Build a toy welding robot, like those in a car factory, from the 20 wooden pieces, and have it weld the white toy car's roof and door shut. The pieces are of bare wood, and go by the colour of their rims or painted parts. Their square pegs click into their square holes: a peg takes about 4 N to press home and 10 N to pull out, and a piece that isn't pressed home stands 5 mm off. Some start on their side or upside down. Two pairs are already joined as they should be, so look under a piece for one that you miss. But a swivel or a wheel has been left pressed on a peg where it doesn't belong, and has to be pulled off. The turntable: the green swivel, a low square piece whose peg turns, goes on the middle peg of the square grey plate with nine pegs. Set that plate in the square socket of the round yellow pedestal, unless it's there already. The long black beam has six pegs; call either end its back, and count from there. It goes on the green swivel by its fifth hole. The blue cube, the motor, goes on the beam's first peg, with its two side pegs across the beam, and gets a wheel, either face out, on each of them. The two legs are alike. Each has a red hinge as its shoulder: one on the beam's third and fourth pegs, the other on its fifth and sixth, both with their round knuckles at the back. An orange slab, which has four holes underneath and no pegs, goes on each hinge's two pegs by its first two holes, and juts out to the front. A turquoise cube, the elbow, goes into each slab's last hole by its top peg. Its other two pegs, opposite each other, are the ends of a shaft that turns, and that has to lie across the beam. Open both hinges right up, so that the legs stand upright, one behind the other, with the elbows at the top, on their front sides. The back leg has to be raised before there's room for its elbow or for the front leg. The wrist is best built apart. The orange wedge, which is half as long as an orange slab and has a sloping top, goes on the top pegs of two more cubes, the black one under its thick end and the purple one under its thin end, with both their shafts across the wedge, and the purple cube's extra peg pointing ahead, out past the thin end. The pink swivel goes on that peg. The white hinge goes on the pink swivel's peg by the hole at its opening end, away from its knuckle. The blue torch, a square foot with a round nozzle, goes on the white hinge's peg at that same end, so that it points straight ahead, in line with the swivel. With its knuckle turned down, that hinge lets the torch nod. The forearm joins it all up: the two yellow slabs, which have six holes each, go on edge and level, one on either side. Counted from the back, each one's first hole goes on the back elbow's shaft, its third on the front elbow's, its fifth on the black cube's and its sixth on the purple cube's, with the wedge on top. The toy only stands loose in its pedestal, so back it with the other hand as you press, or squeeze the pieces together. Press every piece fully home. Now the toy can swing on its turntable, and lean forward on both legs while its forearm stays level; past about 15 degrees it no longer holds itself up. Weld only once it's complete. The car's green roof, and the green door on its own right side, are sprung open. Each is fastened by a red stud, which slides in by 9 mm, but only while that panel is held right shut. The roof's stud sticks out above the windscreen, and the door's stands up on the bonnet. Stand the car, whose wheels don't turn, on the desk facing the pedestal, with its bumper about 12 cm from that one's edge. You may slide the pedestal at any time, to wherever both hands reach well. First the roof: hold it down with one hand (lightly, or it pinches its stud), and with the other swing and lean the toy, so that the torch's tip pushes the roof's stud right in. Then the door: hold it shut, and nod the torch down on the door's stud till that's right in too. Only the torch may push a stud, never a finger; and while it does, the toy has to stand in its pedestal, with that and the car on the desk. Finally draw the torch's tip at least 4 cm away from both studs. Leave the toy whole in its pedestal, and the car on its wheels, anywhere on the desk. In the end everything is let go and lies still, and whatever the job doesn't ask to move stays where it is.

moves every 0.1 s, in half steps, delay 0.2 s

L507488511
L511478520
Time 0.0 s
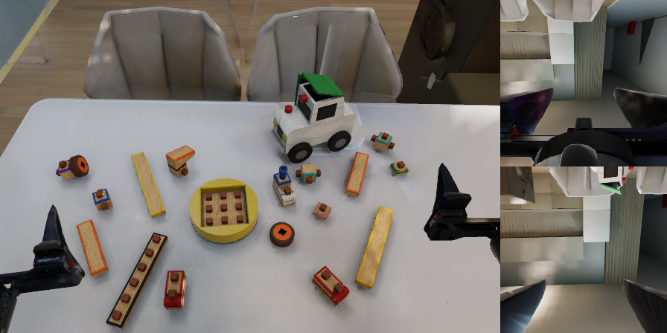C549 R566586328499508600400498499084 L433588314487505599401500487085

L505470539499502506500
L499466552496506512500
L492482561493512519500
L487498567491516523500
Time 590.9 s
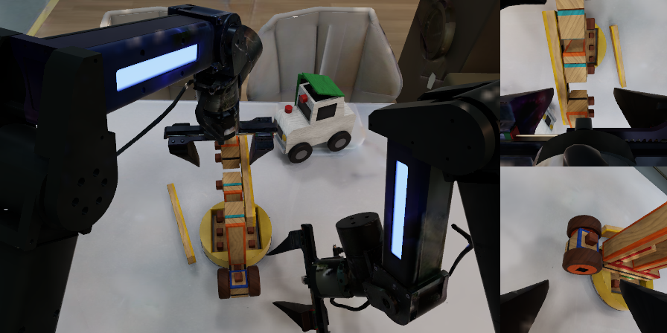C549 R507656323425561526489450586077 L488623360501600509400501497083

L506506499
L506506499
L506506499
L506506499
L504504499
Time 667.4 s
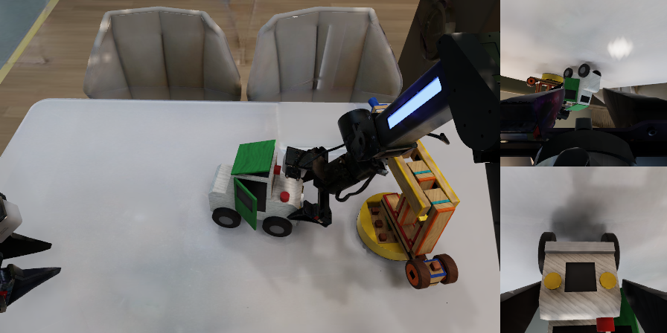C549 R519657366436576507485497401083 L423634322569561540443513581051

R512482514506502499500
R523472511
R537444507504506499500
R544422502502510498500
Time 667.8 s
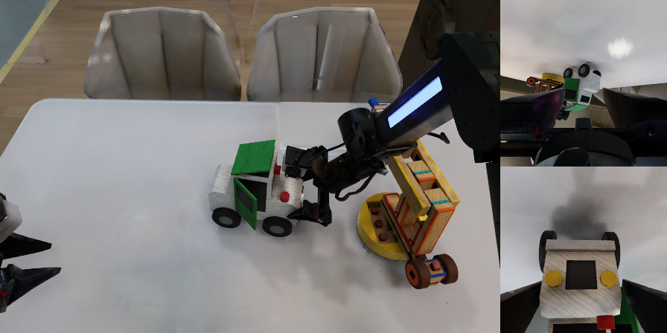C549 R519656366436576508485498401083 L423634322569561540443513581051

R546406500500520498500
R545402498499530496500
R547400498497536496500
R546400500497538496500
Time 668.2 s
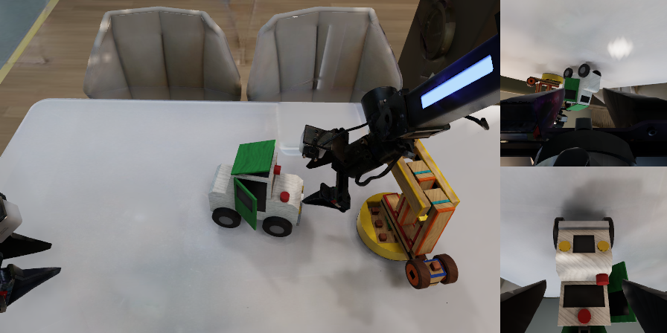C549 R525643366437576512480499402083 L423634322569561540443513581051

R549400498497538496500
R549398496495536495500
R549400494495538495500
R549400494495538493500
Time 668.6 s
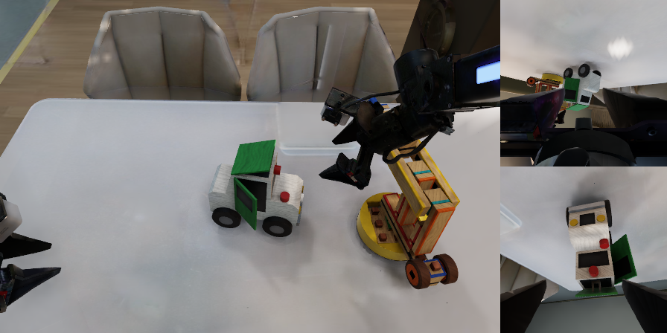C549 R532624365442578523460498408083 L423634322569561540443513581051

R553400497497540494500
R555400495497540494500
R559402494497540496500
R564404492497538496500
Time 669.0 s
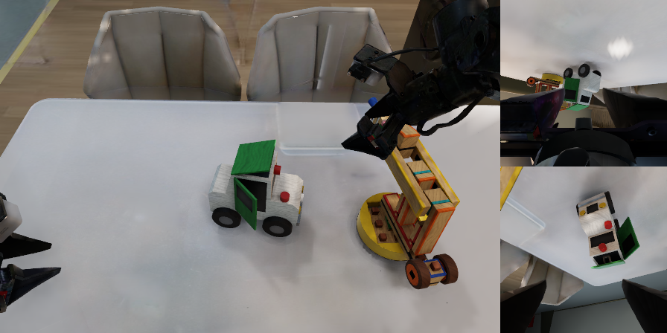C549 R541602363451581534439496421083 L423634322569561540443513581051

R572416489497536496500
R578426488499534494500
R578462490499532494500
R573490494499528494500
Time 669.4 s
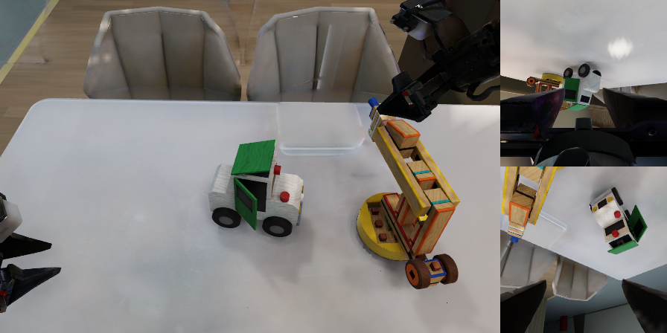C549 R551587361460582540425495435083 L423634322569561540443513581051

R563528498499526496500
R554550503501526496500
R545548510505524495500
R540548517507524493500
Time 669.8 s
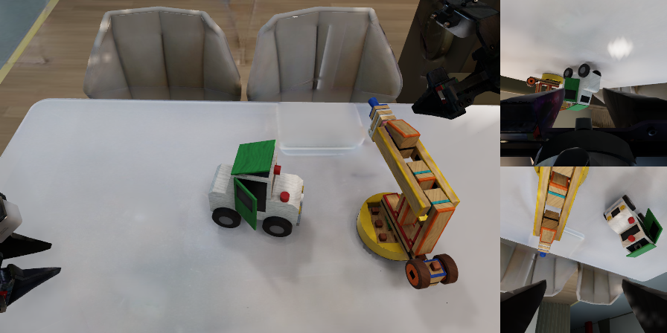C549 R564588358469585543414494450083 L423634322569561540443513581051

R536552521507526493500
R533554523505528495500
R529556526505528495500
R525560528505528493500
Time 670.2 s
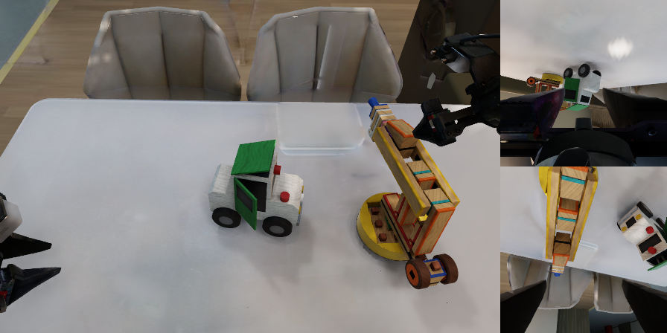C549 R569600358477586545408495462083 L423634322569561540443513581051

R523556527505528493500
R520546529505522495500
R516534530507516495500
R513528526506512497500
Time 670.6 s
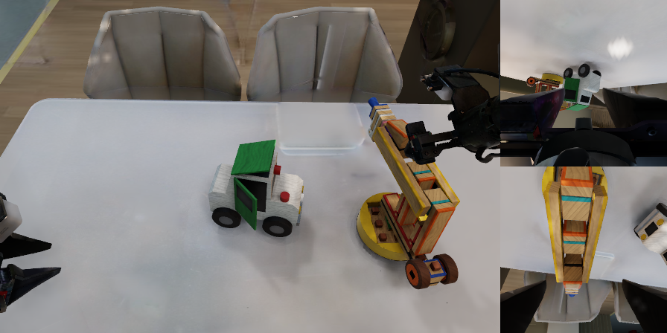C549 R572613360485587546403497476083 L423634322569561540443513581051

R513520522506510497500
R513514520507508495500
R512508518507506495500
R510506517506506497500
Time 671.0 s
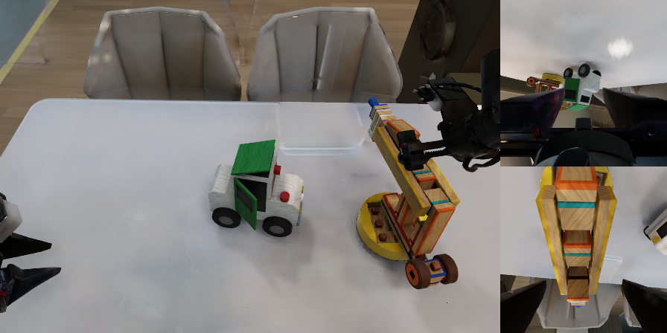C549 R572620362488587547402497481083 L423634322569561540443513581051

R510504517504506497500
R510506517504504497500
R510504519504504497500
R511502522506504497500
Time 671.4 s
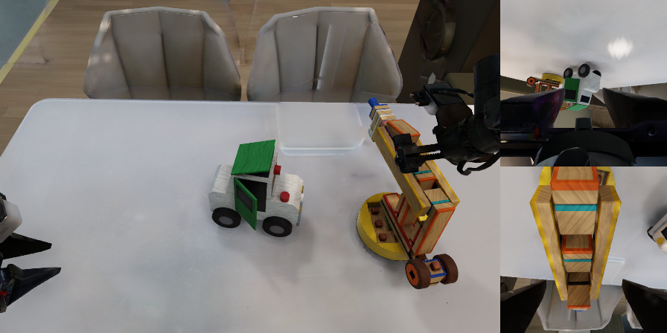C549 R572623363489587547402497482083 L423634322569561540443513581051

R511498520507504495500
R510492517507504495500
R510490513506504497500
R510490513506504497500
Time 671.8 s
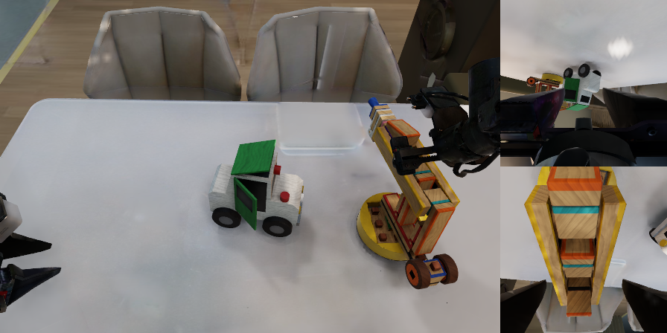C549 R572625364489588547402497482083 L423634322569561540443513581051

R512490514506504497500
R513490512506504497500
R509492509
R505494507
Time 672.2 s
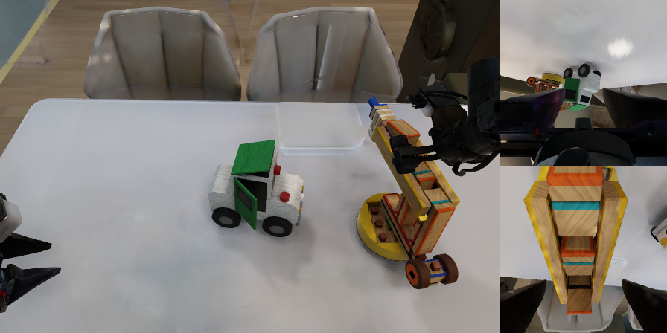C549 R572625365490587548402498483083 L423634322569561540443513581051

R504496503
R502496502
hold
hold
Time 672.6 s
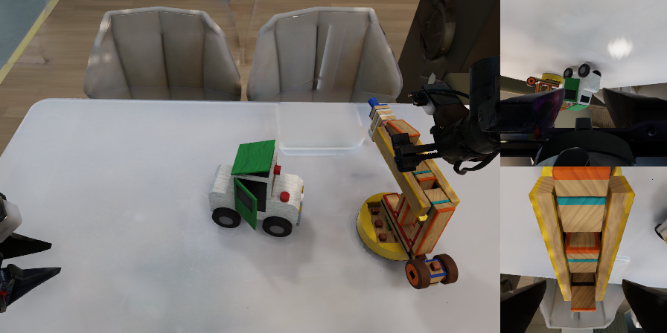C549 R573624366491586550401499484083 L423634322569561540443513581051

hold
R499512508
R498524514498500500500
R499522510
R497520508
R496518512
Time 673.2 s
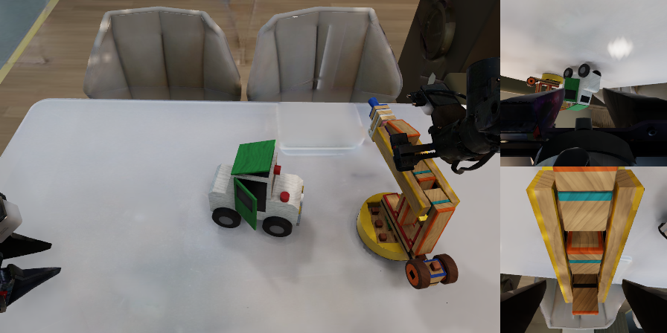C549 R573626368491586550401499484083 L423634322569561540443513581051

R495522509
R495518509
R497516508
R497516508
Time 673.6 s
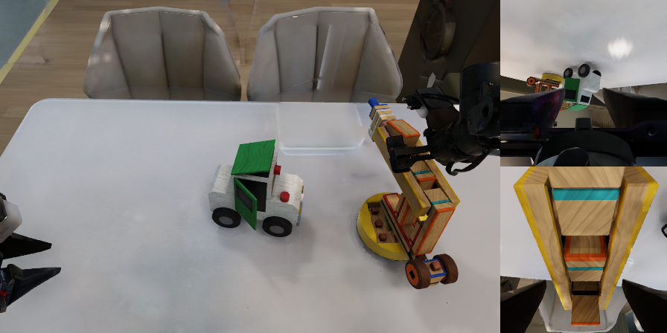C549 R573629369491586550401499484083 L423634322569561540443513581051

R495518507
R495516505
R496510503498500500460
R498506500498500500460
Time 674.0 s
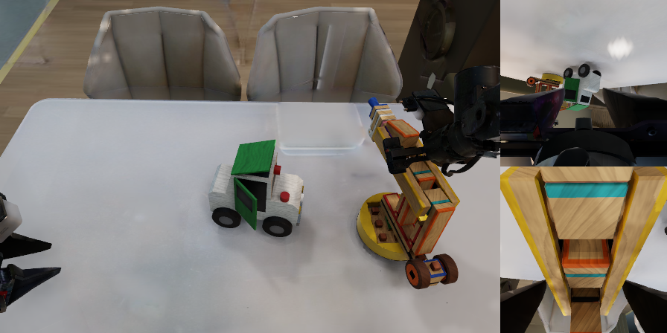C549 R573631371491586550401499484083 L423634322569561540443513581051

R498506498498500500460
R500506498498500500460
R500506498498500500460
R500506498498500500460
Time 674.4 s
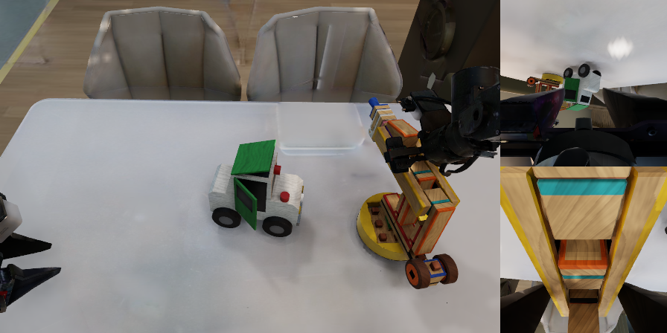C549 R572632371491586550401499484067 L423634322569561540443513581051

R500504498
R501504496
R499504496
R499504496
R499504496
R499504496
R499504496
R500502498
R500502498
R501502496
R501502496
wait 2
R498502498500494500490 L515496510
R496500499500488500490 L532494520
R492500497500480500490 L550488533494502501500
